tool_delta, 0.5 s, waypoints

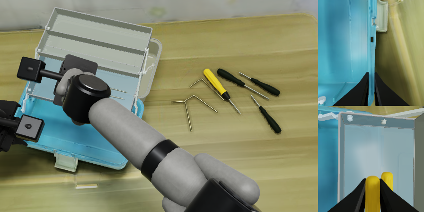R -196 779 371, -37 87 34, 24 -27 93, 17. L -290 808 256, 32 94 -9, -25 -1 -97, 7. Camera 879, 0 92 38, 100 0 0

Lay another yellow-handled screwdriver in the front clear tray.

R501498503500501500515 L500500500500500500493
